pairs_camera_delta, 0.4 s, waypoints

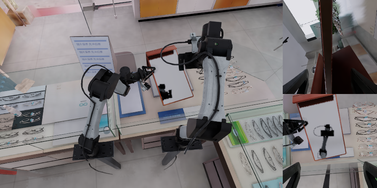R 220 -134 722, -5 0 100, 100 -9 5, 97. L 68 -141 999, 92 -35 16, -8 22 97, 65. Camera 1090, -2 -49 -87

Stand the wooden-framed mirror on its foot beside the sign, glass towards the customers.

R: position x=+0 y=+0 z=+0 grip=+1 | L: position x=+15 y=-15 z=+6 rotation rx=+0.9 ry=-0.5 rz=-1.9 grip=-1
